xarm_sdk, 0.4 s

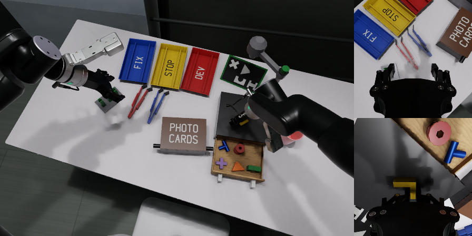R 496 -143 75, 12 12 -99, -69 72 0, 9. L 446 257 216, 33 -33 -88, -71 -70 -1, 67. Camera 151 -11 855, 36 9 -93, 24 -97 0
right.set_servo_cartesian([495.9, -143.3, 74.8, 179.9, 9.8, -136.1])
right.set_gripper_position(110)
left.set_servo_cartesian([445.7, 256.6, 215.8, -179.6, -28.1, -45.7])
left.set_gripper_position(850)

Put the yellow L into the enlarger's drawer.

right.set_servo_cartesian([486.6, -151.7, 141.0, 180.0, 9.6, -136.1])
right.set_gripper_position(0)
left.set_servo_cartesian([445.6, 256.8, 215.7, -179.6, -28.1, -45.8])
